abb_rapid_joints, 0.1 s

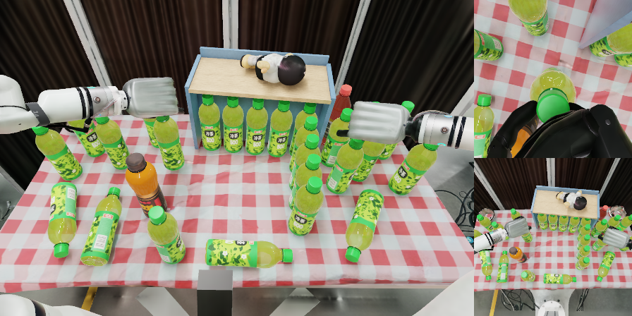R joints 29 -75 63 -46 -15 -69 -153, 479 -286 216, 23 -2 -97, 14 99 1, 54, tips -38 90 119, -53 133 134, -44 85 76, -55 85 59, -71 83 44. L joints -61 -57 -1 -80 106 50 17, 500 195 241, 22 7 -97, 29 -96 0, 30, tips 28 97 112, 49 122 134, 51 84 90, 60 82 69, 72 87 49. Camera -20 -15 704, 64 3 -76, 5 -100 0
T_ROB_R: MoveAbsJ [28.7,-74.5,63.5,-45.8,-14.7,-69.0,-153.2], vmax, fine, tool0;
T_ROB_R: g_MoveTo 54.0;
T_ROB_R: Set_thumb [-37.7,90.2,119.2];
T_ROB_R: Set_index [-52.7,132.8,134.5];
T_ROB_R: Set_middle [-44.2,85.1,76.3];
T_ROB_R: Set_ring [-54.9,85.2,59.5];
T_ROB_R: Set_little [-71.4,82.9,43.8];
T_ROB_L: MoveAbsJ [-60.9,-56.8,-1.0,-80.1,106.4,50.2,17.5], vmax, fine, tool0;
T_ROB_L: g_MoveTo 29.6;
T_ROB_L: Set_thumb [27.5,97.1,111.5];
T_ROB_L: Set_index [49.3,122.0,133.9];
T_ROB_L: Set_middle [50.9,84.4,90.4];
T_ROB_L: Set_ring [59.9,81.9,68.6];
T_ROB_L: Set_little [71.7,86.7,49.1];

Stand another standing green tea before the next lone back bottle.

T_ROB_R: MoveAbsJ [29.2,-76.7,63.1,-42.9,-15.2,-70.3,-154.7], vmax, fine, tool0;
T_ROB_R: g_MoveTo 51.3;
T_ROB_R: Set_thumb [-37.7,90.1,119.3];
T_ROB_R: Set_index [-52.7,132.9,134.5];
T_ROB_L: MoveAbsJ [-65.6,-58.3,-10.9,-92.2,82.6,34.2,39.4], vmax, fine, tool0;
T_ROB_L: g_MoveTo 0.0;
T_ROB_L: Set_thumb [27.6,97.0,111.6];
T_ROB_L: Set_index [49.3,121.9,133.9];
